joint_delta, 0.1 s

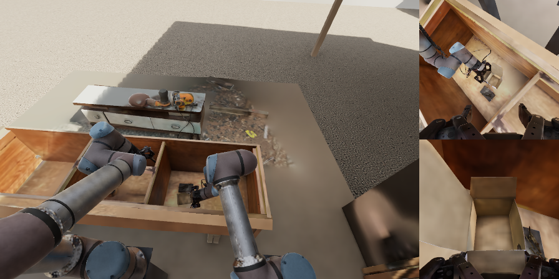R joints 107 -14 79 7 56 -81, 450 123 77, 9 60 -79, 96 17 24, 77. L joints 84 -98 130 -130 -110 -48, 409 310 542, 10 -35 -93, -65 69 -33, 78. Camera -75 -1 1329, 66 1 -75, 5 -100 3

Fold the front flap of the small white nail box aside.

R499536456599500597499 L500500500500500500499
